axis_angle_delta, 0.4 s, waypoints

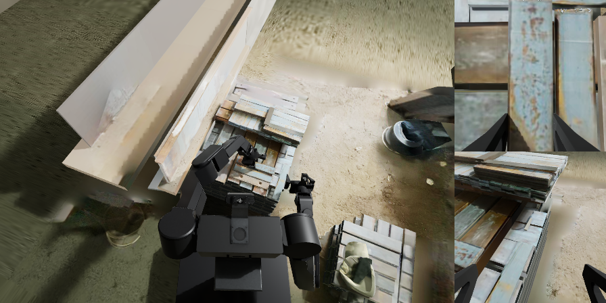R 378 -324 109, 94 -1 -35, -1 -100 -1, 99. L 486 -114 31, -13 -45 -88, -94 34 -3, 42. Camera -163 41 1288, 50 1 -86, 2 -100 1

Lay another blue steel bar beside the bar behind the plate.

right position: 0.1 -0.1 0.0; rotation: -0.04 0.75 0.66 0.4
left position: -0.2 -0.2 -1.3; rotation: 0.00 0.00 1.00 0.9; gripper: 2.7
